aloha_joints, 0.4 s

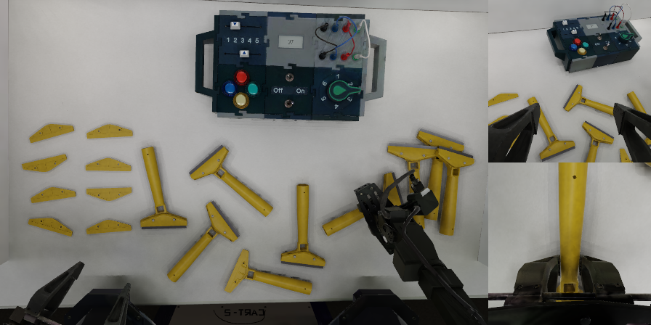R joints 0 18 52 -3 21 64, 249 -286 20, -1 1 -100, 88 48 -1, 23. L joints -17 -61 55 -9 40 1, 217 200 359, 75 -36 -56, -35 -93 12, 71. Camera 431 -9 875, -8 1 -100, 0 -100 -1
[-0.302, -1.059, 0.959, -0.162, 0.704, 0.025, 0.99, -0.003, 0.309, 0.912, -0.044, 0.365, 1.116, 0.32]

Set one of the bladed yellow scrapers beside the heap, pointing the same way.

[-0.302, -1.059, 0.959, -0.162, 0.704, 0.025, 1.00, -0.003, 0.128, 0.907, -0.028, 0.547, 1.098, 0.17]
